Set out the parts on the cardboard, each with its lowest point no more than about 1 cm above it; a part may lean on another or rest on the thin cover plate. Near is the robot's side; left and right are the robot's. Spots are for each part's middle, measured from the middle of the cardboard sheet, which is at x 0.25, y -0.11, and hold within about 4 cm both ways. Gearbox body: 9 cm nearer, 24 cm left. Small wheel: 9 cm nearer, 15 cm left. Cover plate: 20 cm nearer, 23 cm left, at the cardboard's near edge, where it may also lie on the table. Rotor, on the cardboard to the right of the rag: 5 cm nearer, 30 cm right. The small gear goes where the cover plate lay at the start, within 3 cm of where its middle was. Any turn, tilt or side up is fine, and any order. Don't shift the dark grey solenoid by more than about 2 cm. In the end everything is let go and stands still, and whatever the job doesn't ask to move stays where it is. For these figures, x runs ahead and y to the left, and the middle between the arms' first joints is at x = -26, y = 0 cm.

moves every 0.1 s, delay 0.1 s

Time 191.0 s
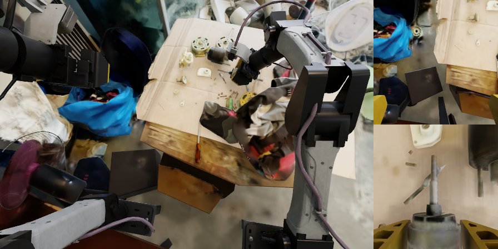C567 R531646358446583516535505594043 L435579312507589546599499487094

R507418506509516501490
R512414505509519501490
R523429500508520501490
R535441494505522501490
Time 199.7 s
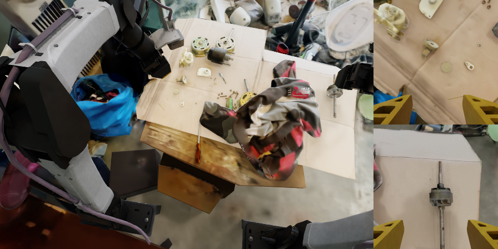C567 R605623329512583554597501476057 L470622351534592517541502409045

R504485494502502498500 L526521516500522499500
R503484495502502497500 L524521514501521498500
R503484496502502497500 L523520514501520498500
R504484495502502497500 L519514509501516497500
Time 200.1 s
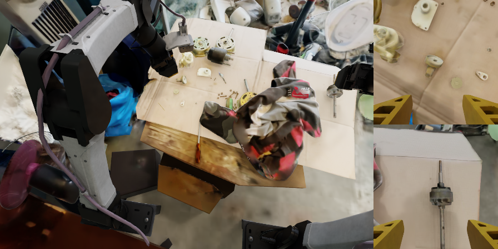C567 R605623329512583554597501476057 L476631357535593509524501403045

R505484495502502497500 L516512506501512497500
R505484495502502497500 L514510504501509497500
R505484495502502497500 L513510503500507497500
R505484495502502497500 L513510502500507497500
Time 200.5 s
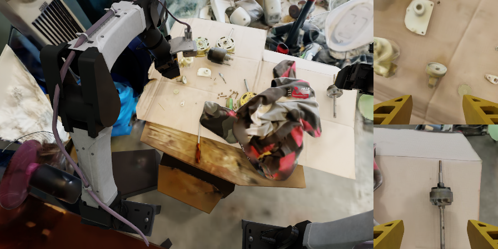C567 R605623329512583554597501476057 L477635358535593506516500401045

R504484495502502497500 L512508502500506497500
R504486496502502497500 L512506503501505497500
R503491497 L512506503501505496500
R502497498 L512507504501505496500
